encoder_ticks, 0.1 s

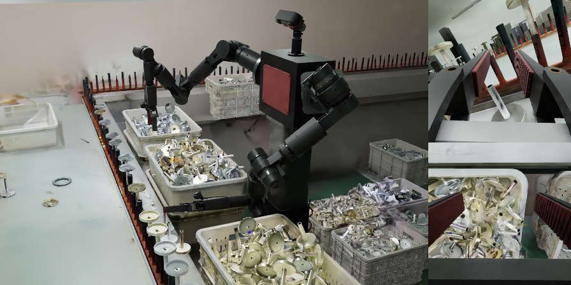R joints -70 60 126 -111 46 143 16, 435 -446 224, -2 -1 -100, -1 -100 1, 86. L joints 35 96 40 -59 4 110 -127, 524 168 109, 99 8 10, 12 -89 -44, 34. Camera 904 1671 935, -33 -88 -34, -94 35 0
1246,2726,3477,791,2567,3671,2231,86,2443,3138,2499,1377,2093,3305,601,34

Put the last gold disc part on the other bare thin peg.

1246,2726,3477,791,2567,3671,2231,86,2533,3170,2427,1459,2102,3309,463,35
